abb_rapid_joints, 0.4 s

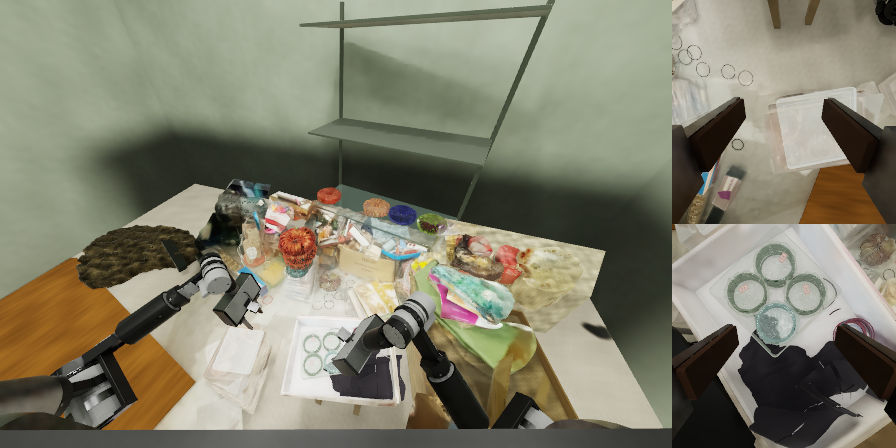R joints 117 -101 -125 -98 13 101 -9, 416 -19 463, 27 33 -91, 78 -62 0, 70. L joints -113 -76 138 -102 -36 98 54, 539 286 408, -3 -20 -98, -95 30 -3, 55. Torso joints 305. Base. Camera 130 0 1172, 77 0 -63, 0 -100 0
T_ROB_R: MoveAbsJ [117.3,-100.7,-124.5,-98.1,13.5,101.3,-9.1], vmax, fine, tool0;
T_ROB_R: g_MoveTo 70.3;
T_ROB_L: MoveAbsJ [-113.2,-76.0,138.2,-101.8,-35.7,98.1,53.8], vmax, fine, tool0;
T_ROB_L: g_MoveTo 54.5;
Set_torso [305.1];
Set_base [0.0,0.0,0.0];

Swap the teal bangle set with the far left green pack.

T_ROB_R: MoveAbsJ [116.3,-100.6,-127.0,-92.9,13.4,94.8,-8.8], vmax, fine, tool0;
T_ROB_R: g_MoveTo 68.8;
T_ROB_L: MoveAbsJ [-115.4,-84.9,142.4,-95.4,-41.3,97.1,60.5], vmax, fine, tool0;
T_ROB_L: g_MoveTo 72.1;
